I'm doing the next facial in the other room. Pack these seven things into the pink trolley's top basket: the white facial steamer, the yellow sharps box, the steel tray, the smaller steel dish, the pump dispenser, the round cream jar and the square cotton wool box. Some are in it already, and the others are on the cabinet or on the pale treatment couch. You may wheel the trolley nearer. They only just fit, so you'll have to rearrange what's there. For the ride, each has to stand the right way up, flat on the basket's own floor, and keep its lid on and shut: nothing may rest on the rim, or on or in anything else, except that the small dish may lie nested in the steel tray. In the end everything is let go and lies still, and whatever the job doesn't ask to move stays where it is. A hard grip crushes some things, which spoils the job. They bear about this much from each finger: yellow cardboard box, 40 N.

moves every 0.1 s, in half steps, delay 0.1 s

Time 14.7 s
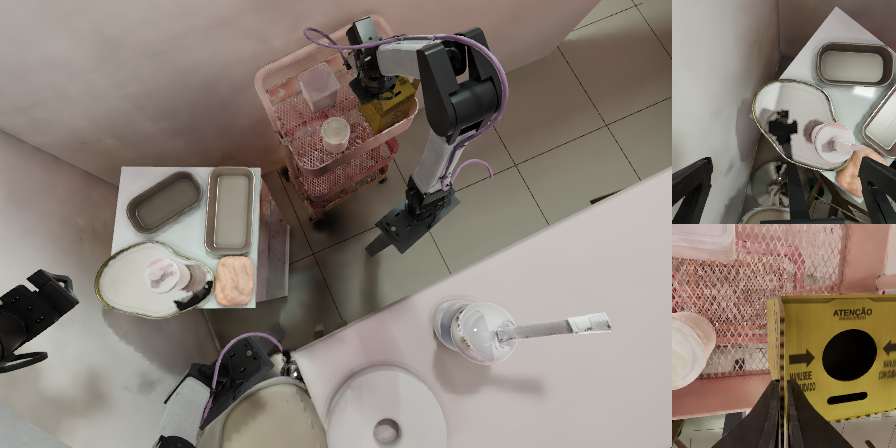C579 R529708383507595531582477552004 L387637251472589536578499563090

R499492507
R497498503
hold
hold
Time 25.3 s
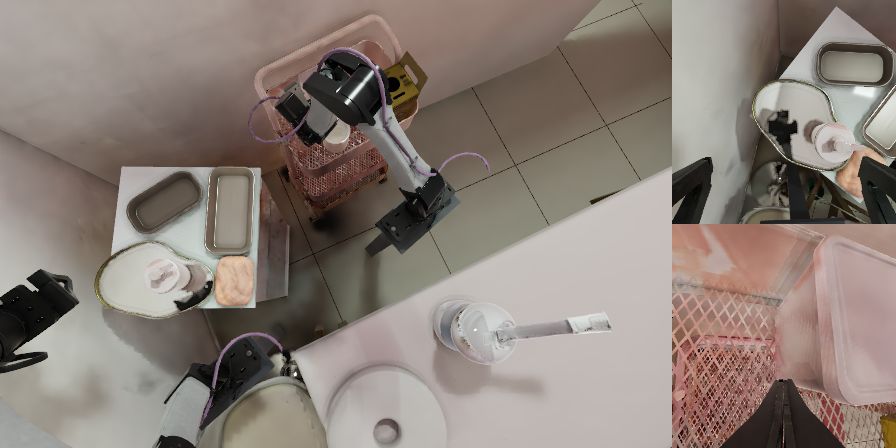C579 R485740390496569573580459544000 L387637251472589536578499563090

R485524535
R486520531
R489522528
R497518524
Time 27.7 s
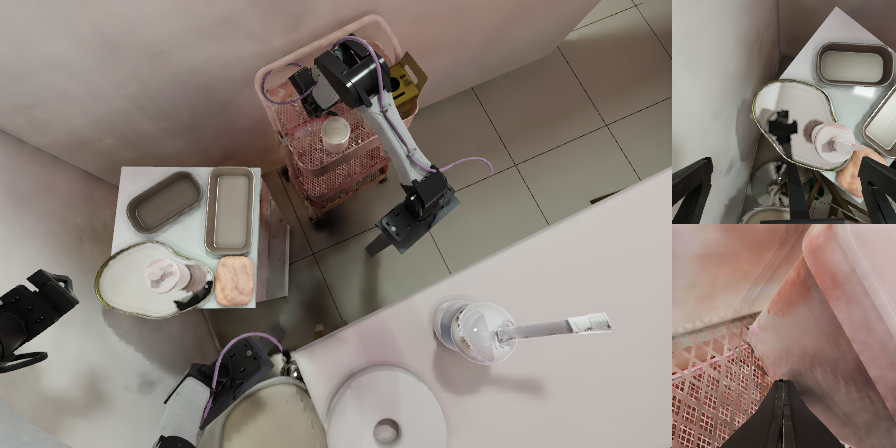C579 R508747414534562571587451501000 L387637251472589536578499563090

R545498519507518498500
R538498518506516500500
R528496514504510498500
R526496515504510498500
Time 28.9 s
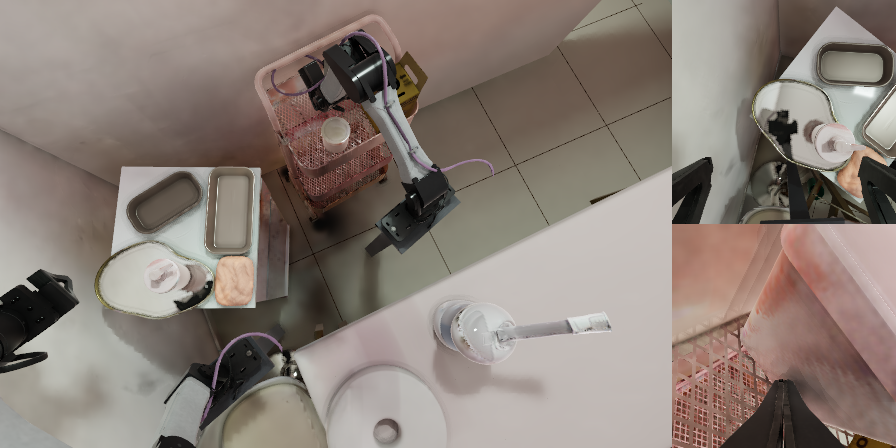C579 R516747418541559570587452488000 L387637251472589536578499563090

R513498506
R513498503
R510500501
R507500498
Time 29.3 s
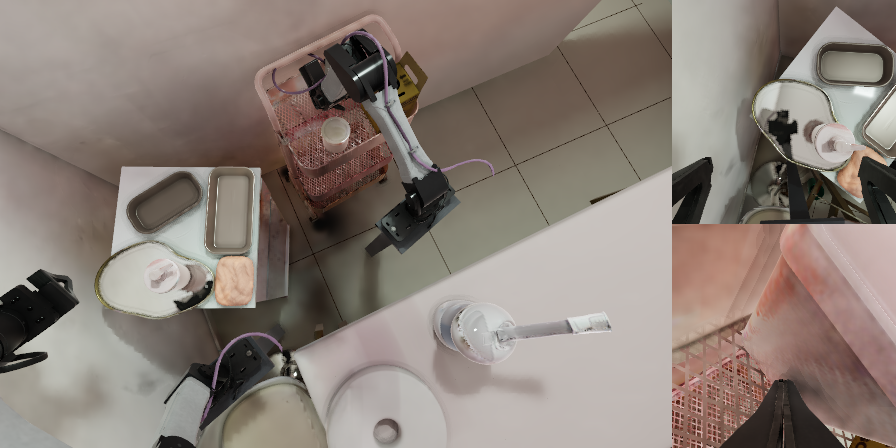C579 R517747419543558569587453486000 L387637251472589536578499563090

R503502497
hold
hold
hold
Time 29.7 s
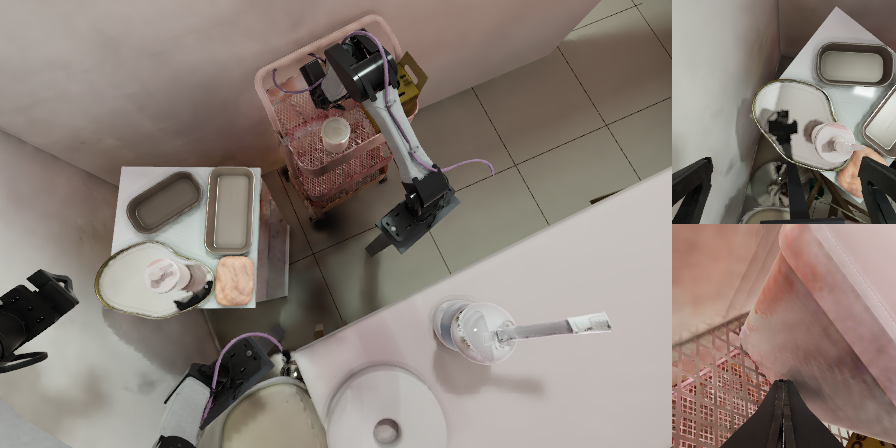C579 R518747419543558569587452486000 L387637251472589536578499563090

R488484481
R475468462
R462448434497498503507
R447422421495494506507
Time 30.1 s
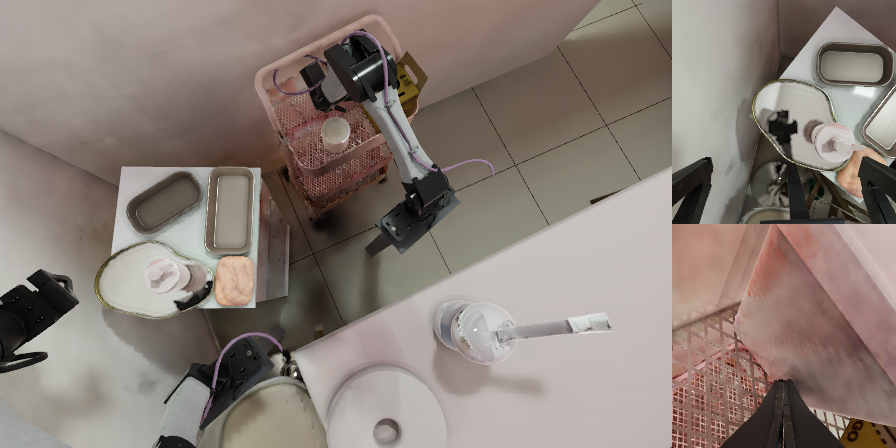C579 R519748415545559567586450486000 L387637251472589536578499563090

R446406425491492516521
R458410430484492524518
R474436439479492524509
R482456430470490524517
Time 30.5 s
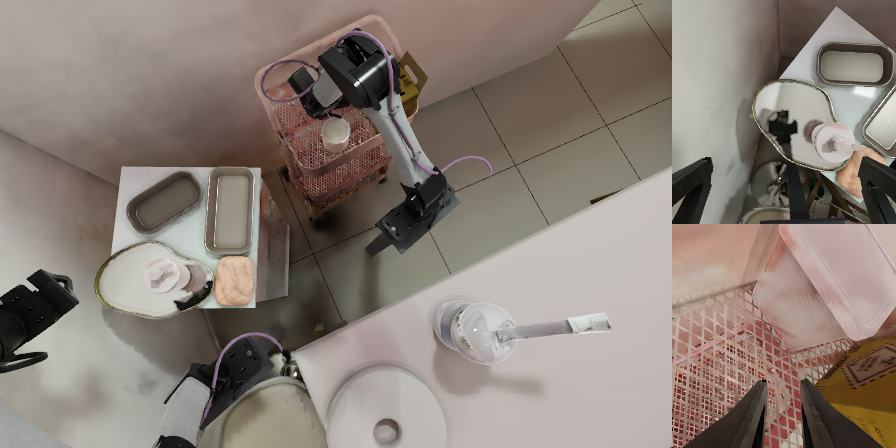C579 R512736403540564566588453492021 L387637251472589536578499563090

R478464419463488526517
R479470428467488525509
R472462427466486526517
R467460417463484529516
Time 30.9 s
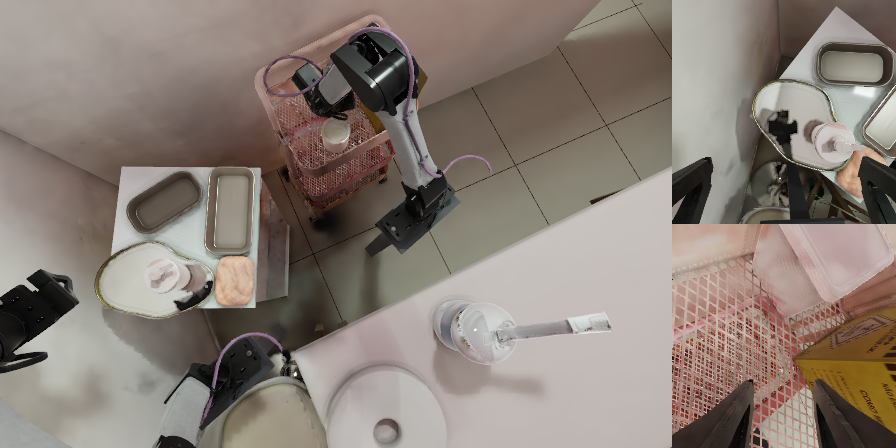C579 R513731394533575557592460499041 L387637251472589536578499563090

R473466422467486525509
R471462418465484528517
R472462411462484528517
R475468419466486523509
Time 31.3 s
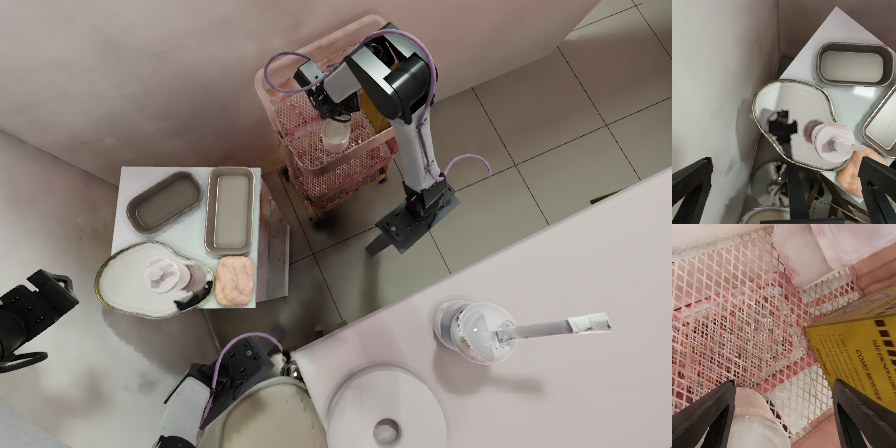C579 R511725385523585547595470508065 L387637251472589536578499563090

R474466418466484526517
R475470419467484525517
R479472418466484523509
R481476435473486519500
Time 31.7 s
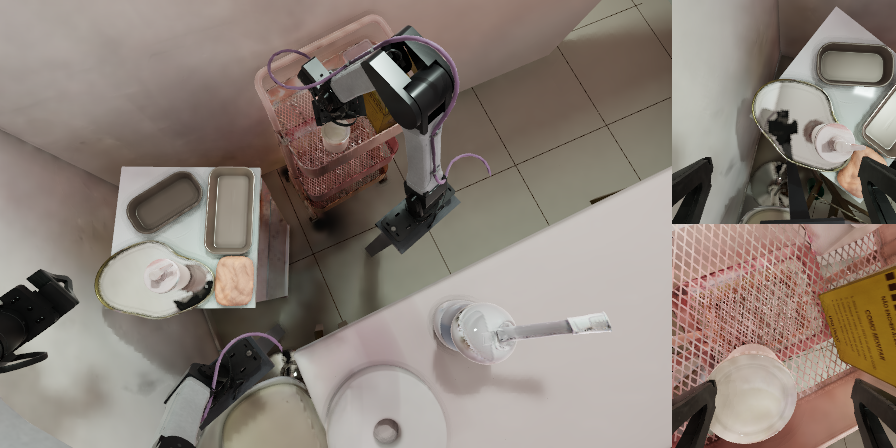C579 R509721375513593536597481515085 L387637251472589536578499563090

R480496450476486518505
R483512458478486515505
R485520463478486515500
R485520468482488514500
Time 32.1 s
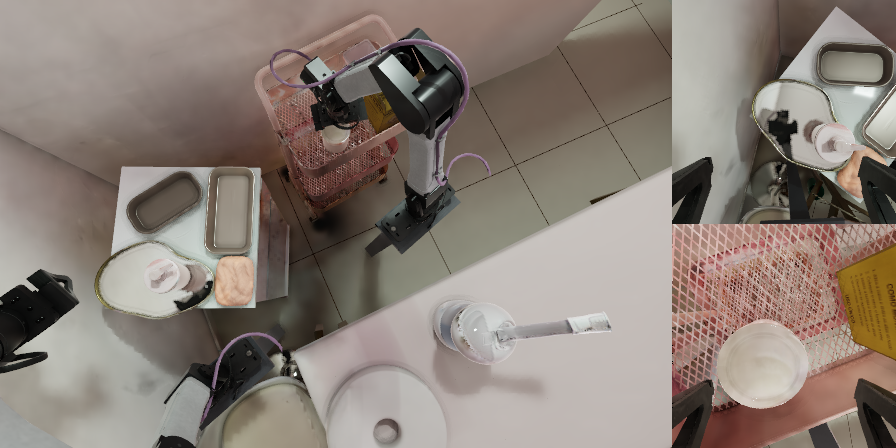C579 R508720370506596528597488520089 L387637251472589536578499563090

R488522471482488514500
R489524474484488512500
R489524477484488512500
R487522478487488512500
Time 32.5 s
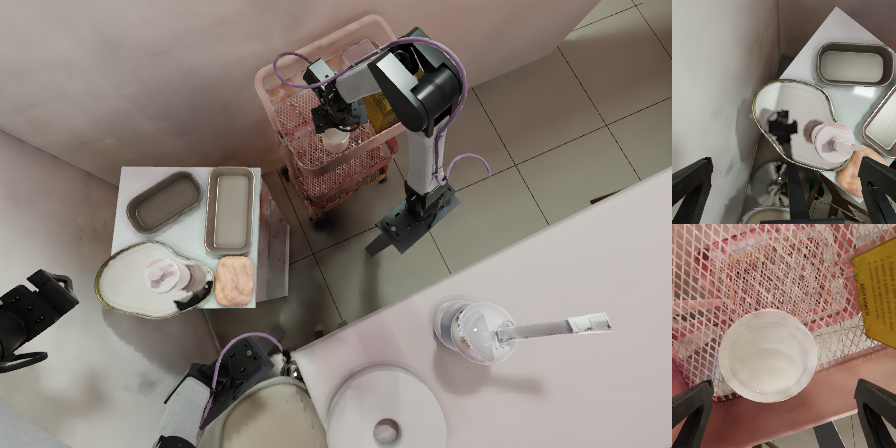C579 R507723368503597522597492522089 L387637251472589536578499563090

R487516478488490511500
R489510479491490510500
R489506482492492509500
R491504484493492507500
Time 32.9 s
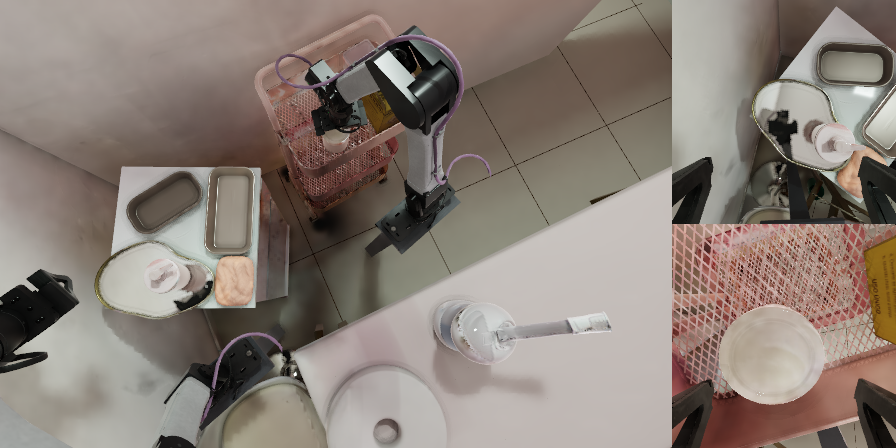C579 R507725367500598520597495523089 L387637251472589536578499563090

R491504484493492507500
R491504484493492507500
R492502485495494506500
R494500492496496504500
